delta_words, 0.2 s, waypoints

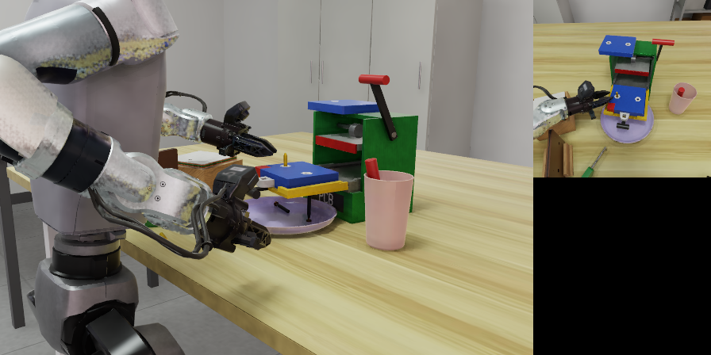R -12 224 634, 50 50 71, -81 0 58, 21. L 5 172 972, 91 25 -32, 34 -5 94, 19. Camera 291, 0 22 97, 100 0 0

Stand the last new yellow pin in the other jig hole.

R right 0 close 1 L left 27 up 7 near 24 tipaway 2 cw 6 tipleft 3 open 1
